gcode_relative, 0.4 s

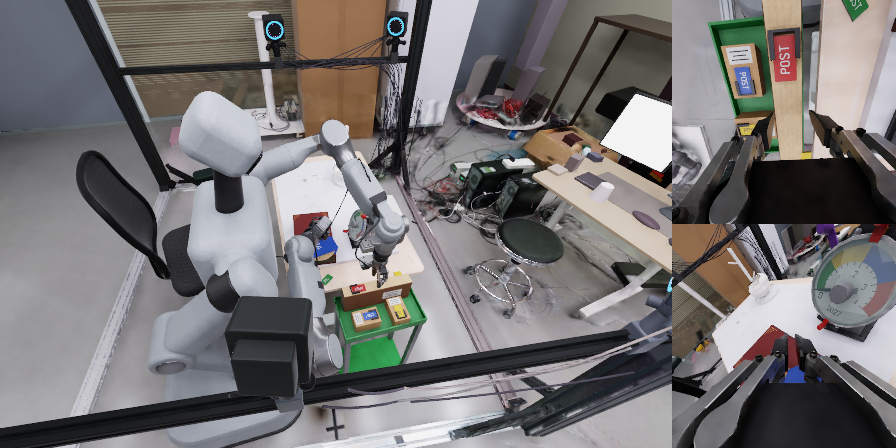R 312 263 134, 48 74 -47, 60 -67 -44, 13. L 440 -37 90, 0 0 -100, -2 100 0, 48. Camera 126 -650 1070, 17 68 -71, 97 -23 1

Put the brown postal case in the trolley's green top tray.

T1 G91 G1 X0.0 Y0.0 Z0.0 A0.0 B0.0 C0.0 S14.0
T2 G91 G1 X-20.8 Y-2.0 Z-5.6 A-0.7 B-0.4 C-0.1 S15.5
